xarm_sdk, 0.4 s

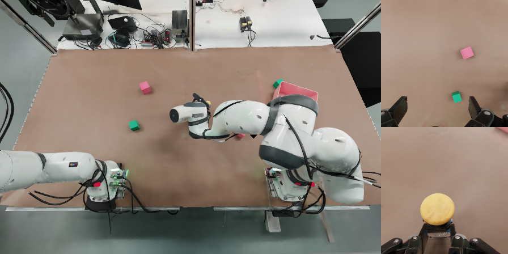R 410 -75 45, 48 -51 -71, -71 -70 2, 32. L 503 491 555, 5 2 -100, 7 -100 -1, 85. Camera -52 20 935, 35 1 -94, 0 -100 -1
right.set_servo_cartesian([410.0, -75.4, 45.0, 178.2, -45.0, -44.2])
right.set_gripper_position(318)
left.set_servo_cartesian([503.2, 490.7, 554.9, -179.3, -3.2, 3.8])
left.set_gripper_position(847)

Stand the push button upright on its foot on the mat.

right.set_servo_cartesian([411.3, -76.8, 42.0, 178.1, -44.9, -44.2])
right.set_gripper_position(2)
